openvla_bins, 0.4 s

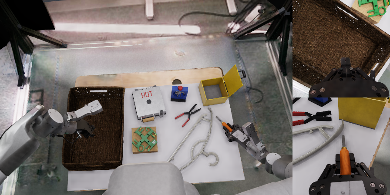R 387 142 1250, -53 -52 67, 81 -54 22, 18. L -221 124 1068, 37 15 92, 56 75 -35, 0. Camera 1238, -2 -41 -91

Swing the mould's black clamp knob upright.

129 132 136 128 128 128 0 128 128 128 128 128 128 0
